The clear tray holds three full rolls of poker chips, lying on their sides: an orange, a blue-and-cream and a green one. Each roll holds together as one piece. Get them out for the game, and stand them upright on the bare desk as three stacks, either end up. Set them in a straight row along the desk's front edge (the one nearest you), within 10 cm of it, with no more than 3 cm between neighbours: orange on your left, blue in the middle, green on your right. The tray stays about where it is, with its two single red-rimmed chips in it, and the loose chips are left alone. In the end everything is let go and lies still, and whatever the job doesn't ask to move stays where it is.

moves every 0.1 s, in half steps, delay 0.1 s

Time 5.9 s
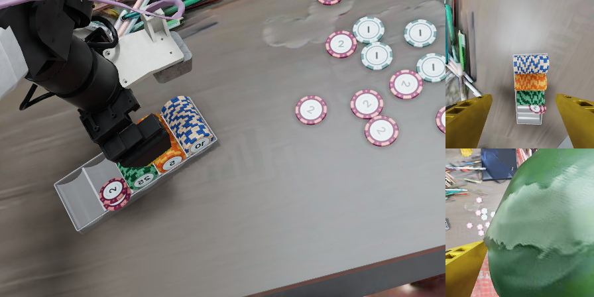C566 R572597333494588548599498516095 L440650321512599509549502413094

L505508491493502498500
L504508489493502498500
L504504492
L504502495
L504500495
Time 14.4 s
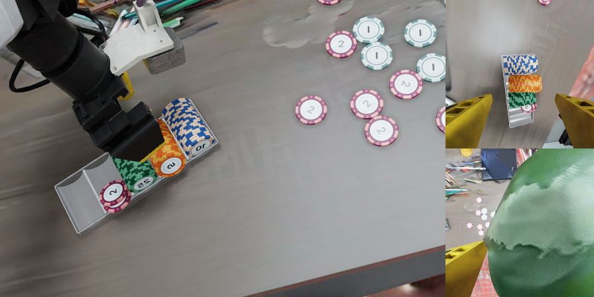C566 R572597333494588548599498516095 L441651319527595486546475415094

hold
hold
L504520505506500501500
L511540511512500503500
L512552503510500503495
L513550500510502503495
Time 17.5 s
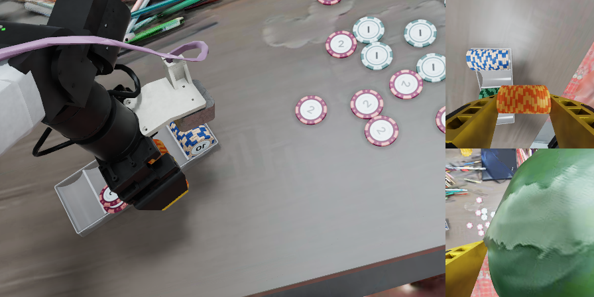C566 R572597333494588548599498516095 L447651304518598495551487415066

L546528454538496500490
L531538481525500496490
L521538501515502493490
L515524519512500493490
L513516520509500493490
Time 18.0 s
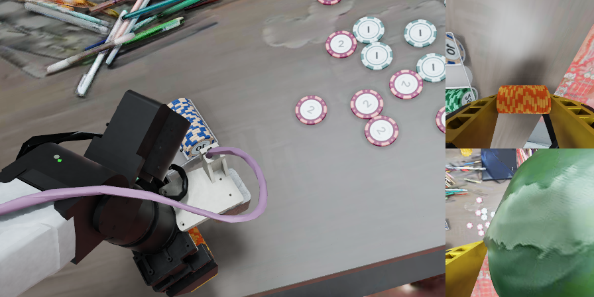C566 R572597333494588548599498516095 L452662285511599505548499412066

L509510515506500495490
L507508509502500496490
L509502511
L509496515505500496490
L509496515505500496490
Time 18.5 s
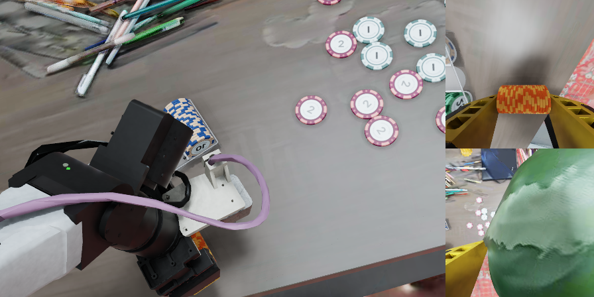C566 R572597333494588548599498516095 L452665285511599505548499412066

L509496515505500496490
L509496515505500496529
L509496515505500496529
L508496514505500496520
L507496509
L505494506
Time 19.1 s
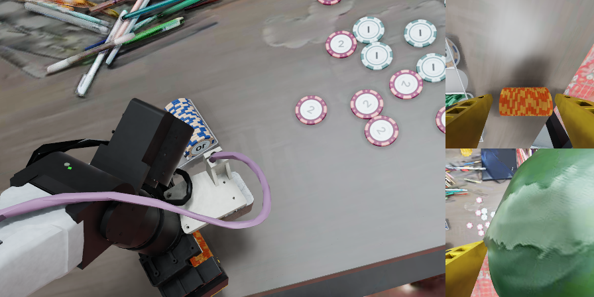C566 R572597333494588548599498516095 L453665286512599506548500412093

L504496505
L493480485491498502500
L482466464482496506500
L475436464476480508500
L468412469472464509500
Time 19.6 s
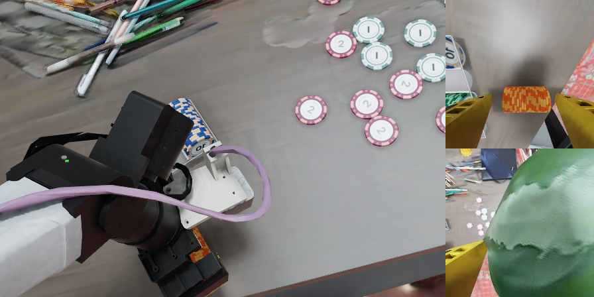C566 R572597333494588548599498516095 L453662286511599504549499413093

L467406490470432511500
L464414500465406514500
L460438504458394515490
L458456508454392516490
L453470514453392514487
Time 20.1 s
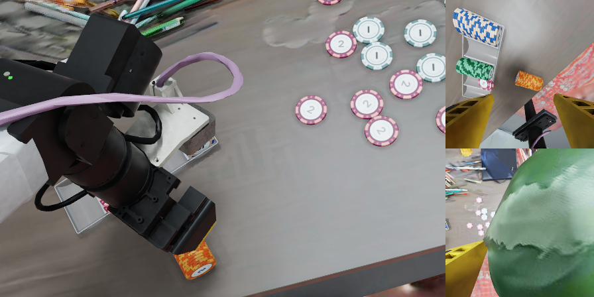C566 R572597333494588548599498516095 L449645292507600496582491443087

L456474522455394514493
L455486527455394514489
L458496530456394512493
L459512532457398510489
L461524535462402510493
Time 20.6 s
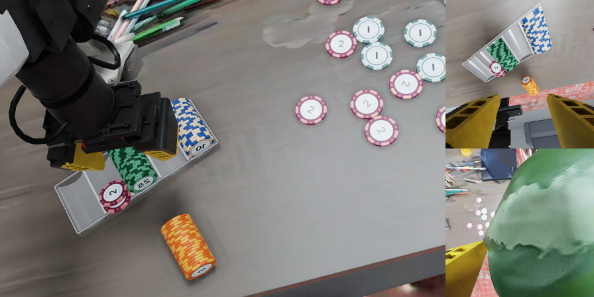C566 R572597333494588548599498516095 L442642305510598480599491508069

L466540531468420507491
L471550531475436504494
L478550507480464503500
L485544494486486501500
L493526488490498500500
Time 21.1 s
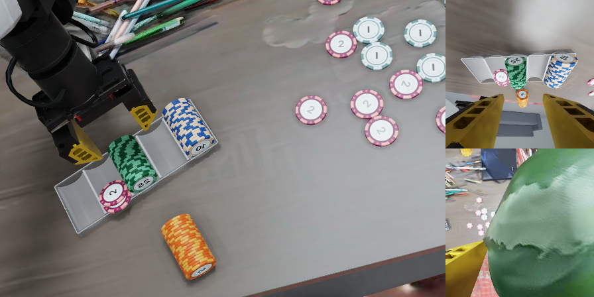C566 R572597333494588548599498516095 L436651313517595473588498548058

L496516482490500500500
L494512479490500500500
L496510478490500500500
L494510477488500501500
L494508477488500501500
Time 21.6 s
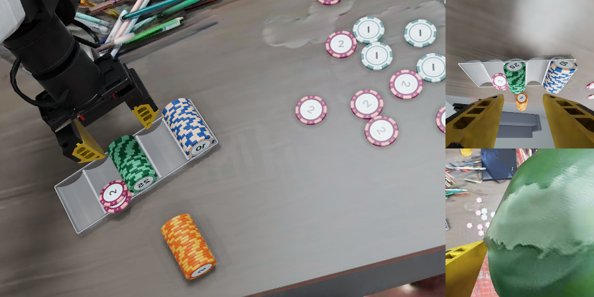C566 R572597333494588548599498516095 L436653315517595473587498549058

L494506479490500500500
L496504482490500500500
L496502485493500501500
L498500491
L499498496
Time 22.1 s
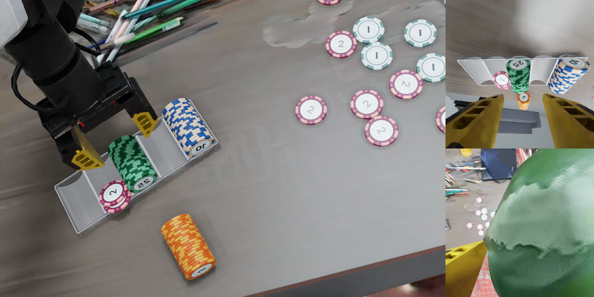C566 R572597333494588548599498516095 L435654312517594469587500549058

hold
hold
hold
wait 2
L497520512507500499500
L492542522512498499500
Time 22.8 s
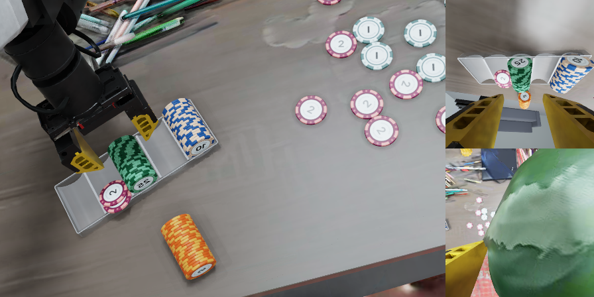C566 R572597333494588548599498516095 L435654312517593468587501549058

L491558517510498500500
L494562515507498499500
L498550507503500500500
L500538500500500500500
L501522502
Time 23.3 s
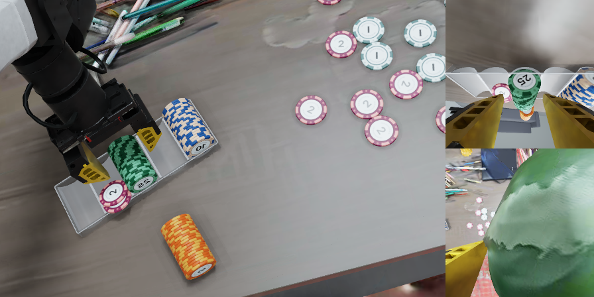C566 R572597333494588548599498516095 L434663311518593468586501550058

L501512504
L501508507
L501506507
L502506506
L502506506
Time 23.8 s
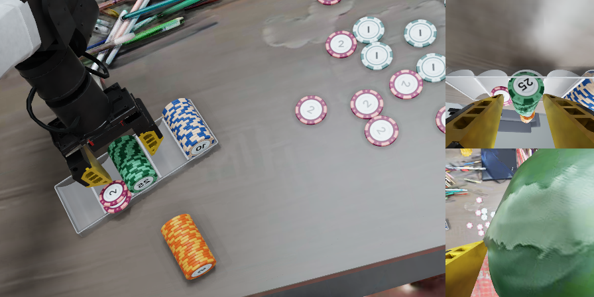C566 R572597333494588548599498516095 L434664311518593468586501550058

L501506504
L500504503
L501504502500500500471
L500502500500500500471
L500500500500500500485
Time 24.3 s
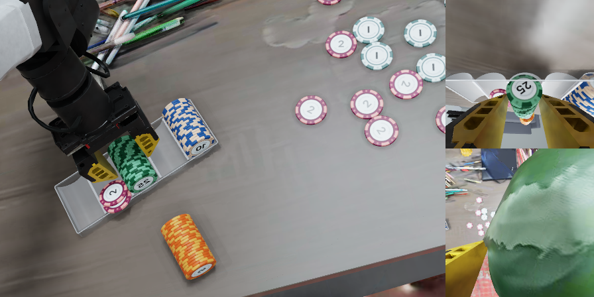C566 R572597333494588548599498516095 L434665311518593469586500550044

L499500498500500500490
L499500498500500500490
L499500498500500500490
L499486493498500501490
L499474488496500501490
L500452490
L500430490
L523414507510504497490
L547406524525508493490
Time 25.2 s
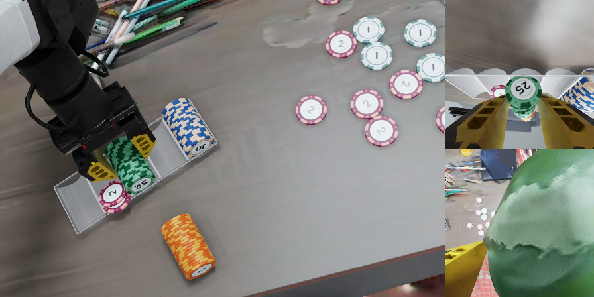C566 R572597333494588548599498516095 L434663311518593467586501550039

L594406536558528483490
L637404545586548474490
L661410537604560467490
L664416532609566464490
L659422528609566464490
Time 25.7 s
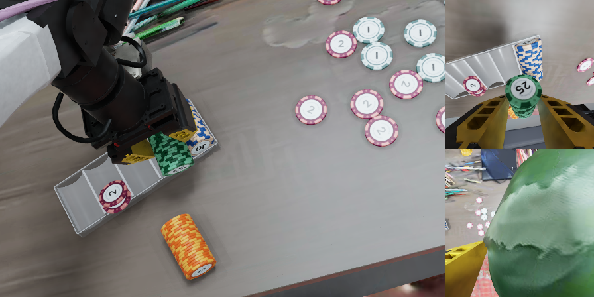C566 R572597333494588548599498516095 L452653311521598495595480524039

L659418531610566462490
L657414529610564460490
L659404528612564458490
L656398528611562457490
L653392528611560457490
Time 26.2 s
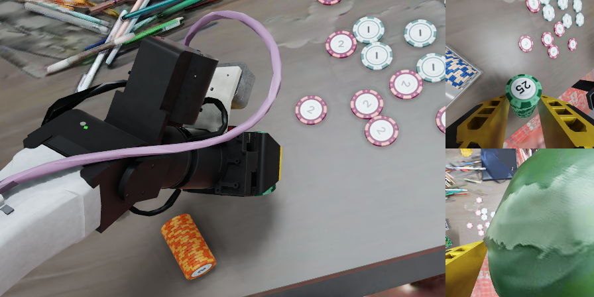C566 R572597333494588548599498516095 L477652303542587526589467469039

L649386526610558452490
L647380520609556451490
L644376515607556449490
L644378512606556448490
L636398505597552449490
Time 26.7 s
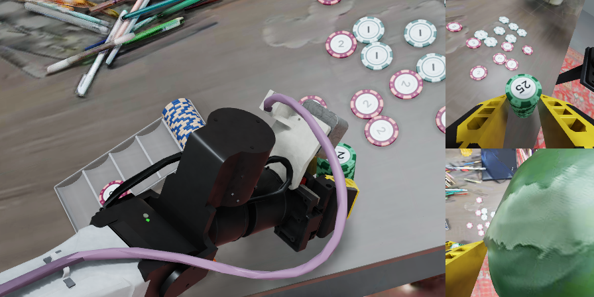C566 R572597333494588548599498516095 L496652298564567538567477429039

L631410499590550453490
L627432497571540457490
L628448499555530463490
L609456504537520469490
L593454511523512472490
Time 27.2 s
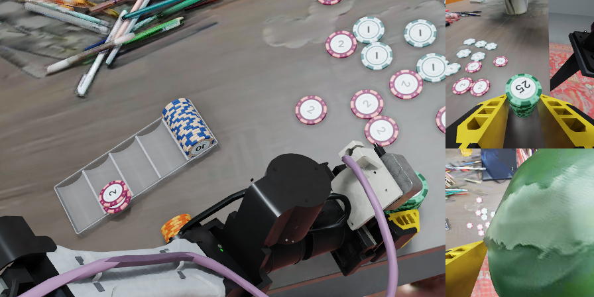C566 R572597333494588548599498516095 L513662294578552534542496409039

L561450513517506476490
L541448514515502481490
L531446511514502482490
L529448511514502482490
L529446511514502482490
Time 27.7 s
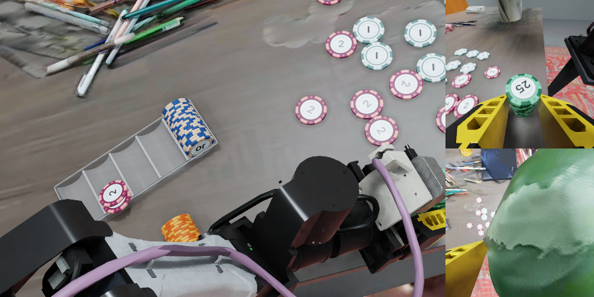C566 R572597333494588548599498516095 L521663294582546533537499407039

L529448511514502482490
L529448511512502483490
L526448510512502483490
L520450512512500483490
L513458510509500485490
L508468507507500489490
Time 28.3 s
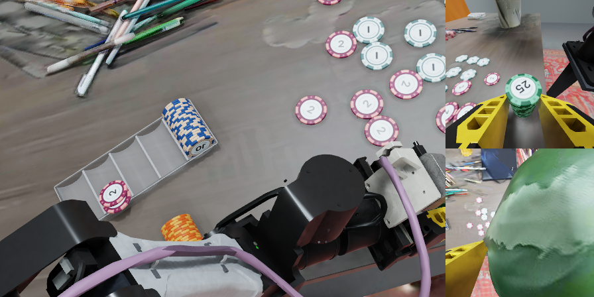C566 R572597333494588548599498516095 L524660295584542533537500407039

L505478504505500494490
L504484502
L501488502
L501492502
L501492502
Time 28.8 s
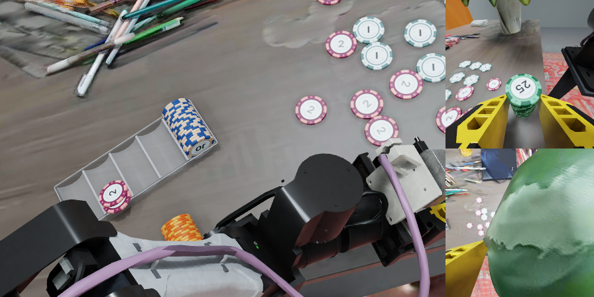C566 R572597333494588548599498516095 L525658296586539534537501407039

L500494500
L500494500
L500494500
L500494500
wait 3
L499504498
L499504498
L499504498
L499504498
L504516502
L510528503
L511538504497500502490
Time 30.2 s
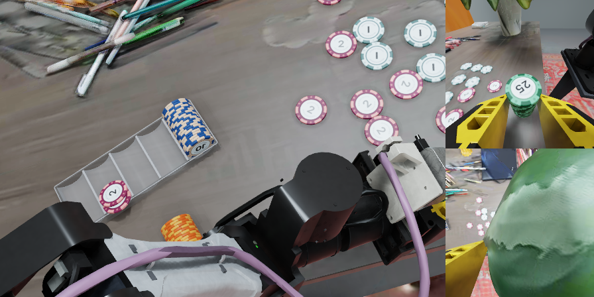C566 R572597333494588548599498516094 L525656296586538535537502407039

L510550503
L502558499495500506490
L498558497495500506490
L498542497495500504490
L499532498
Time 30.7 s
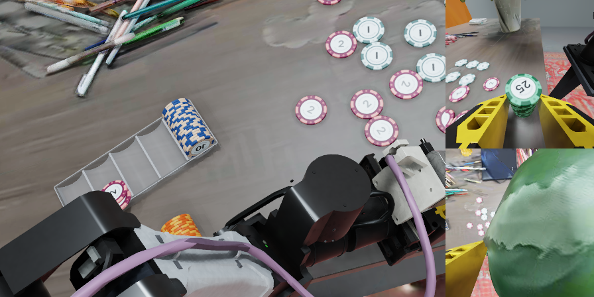C566 R572597333494588548599498516094 L526661296585539534536501407039

L499524498
L499524498
L498526497497500502519
L498528497497500502519
L496528498495500504514
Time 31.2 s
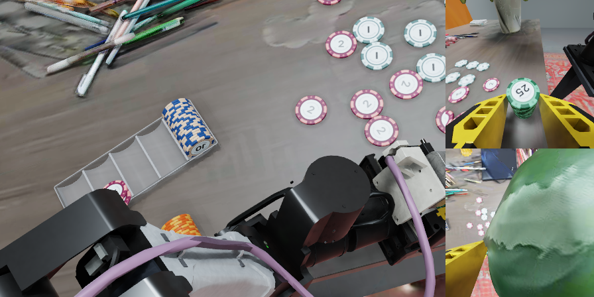C566 R572597333494588548599498516094 L527660297586537535536502407050

L489542493493500511500
L487544490490500513500
L488534491491500512500
L474524482489502511500
L460518475487502513500
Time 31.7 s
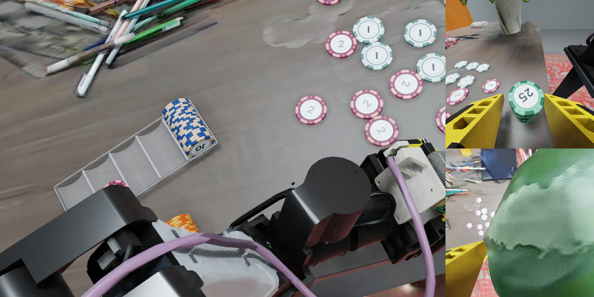C566 R572597333494588548599498516094 L527662297586537534536502407058

L422514477474494518500
L393498487465484520500
L375486506449462522500
L367494512434444529500
L378504506428440531500
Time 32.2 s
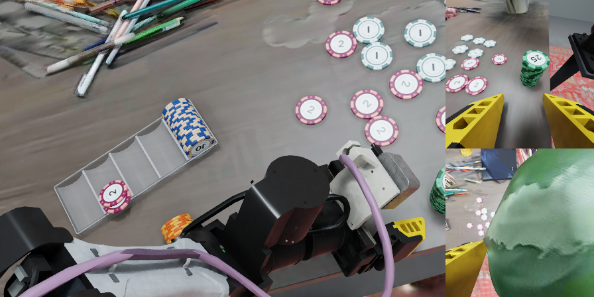C566 R572597333494588548599498516094 L512663295578553534546489412058

L380512499426438535500
L389508500427438534500
L394496504431438531500
L391488504429438530500
L389486500428438531500
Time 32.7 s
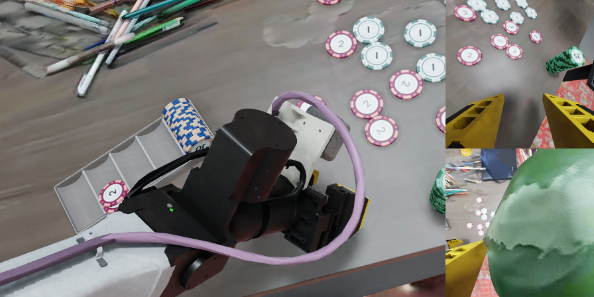C566 R572597333494588548599498516094 L496660297558575532573469439058

L386484497426436532500
L389482490423436532500
L387486489419436533500
L386492485413434535500
L387492482410434534500
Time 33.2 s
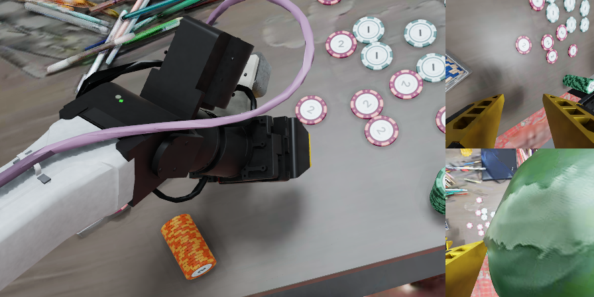C566 R572597333494588548599498516094 L478653306534592516594467492058

L390484479410434534500
L397482489418440531500
L403482499424444526500
L408494516444458519500
L412502530461470512500
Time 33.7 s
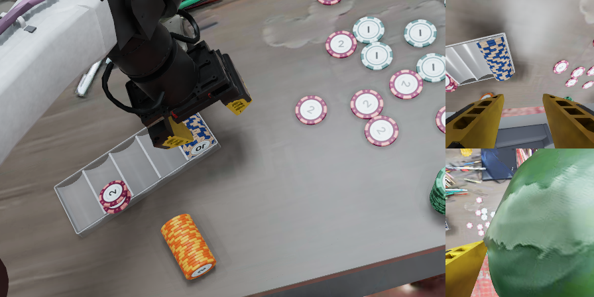C566 R572597333494588548599498516094 L462651318520597489591486539058

L432514517478484507500
L455522504485492504500
L475516484487498503500
L487508480490502503500
L490504477490502503500
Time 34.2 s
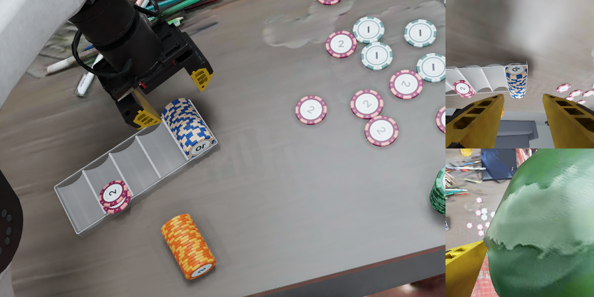C566 R572597333494588548599498516094 L452654325520597484586491551058

L492502476490502503500
L490502475490502503500
L490502475490502503500
L490502475490502503500
L491500479491502502500
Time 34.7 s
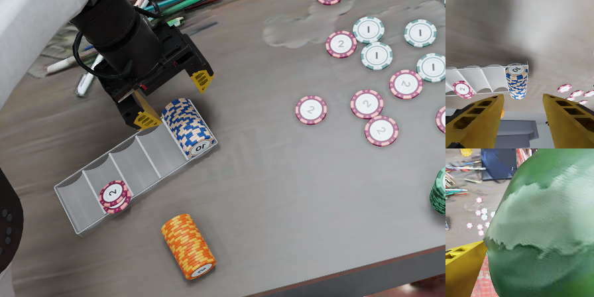C566 R572597333494588548599498516094 L452654325520597483586491551058

L495498486494502502500
L497496492
L496498498
hold
hold
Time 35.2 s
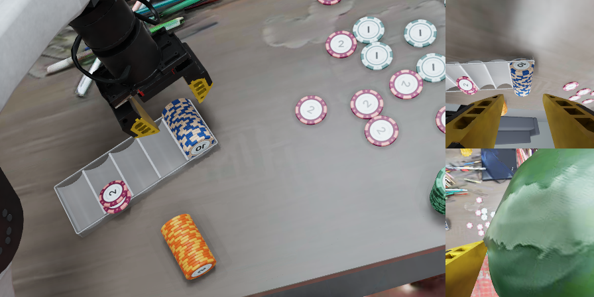C566 R572597333494588548599498516094 L451655322519596479587494550058

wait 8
L504518512506500498500
L507538522510502497500
L505554516509502498500
L502566506
L499560493497502500500
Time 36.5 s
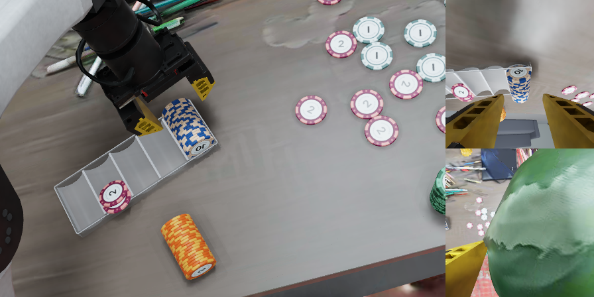C566 R572597333494588548599498516094 L452658324520596482587492549058

L499550488494500502500
L498532491
L499520493
L501516494
L501514494
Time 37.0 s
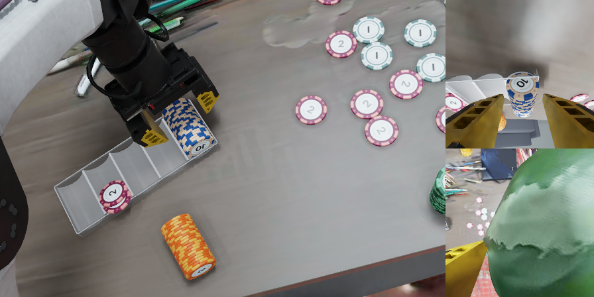C566 R572597333494588548599498516094 L451664323519596480587493549058

L501514494
L499514493
L501512494
L501510494
L502506499499500498471
